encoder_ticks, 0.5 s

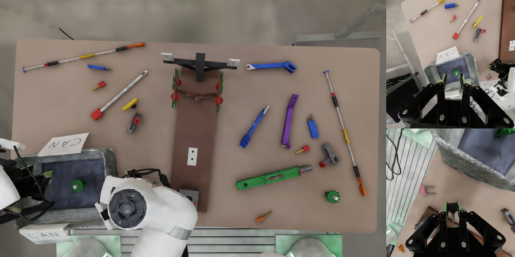R joints 32 22 32 -109 -5 131 -57, 290 155 47, -10 11 -99, 83 55 -3, 30. L joints -9 -43 4 -146 1 113 11, 367 371 241, 16 -5 -99, -27 -96 0, 42. Camera 455 -8 852, 2 2 -100, -1 -100 -2
2408,2301,2412,806,1996,3534,1402,30,1950,1560,2091,389,2065,3329,2176,42

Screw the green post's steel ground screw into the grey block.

2416,2333,2410,812,1979,3560,1397,0,1950,1560,2091,389,2065,3329,2176,42
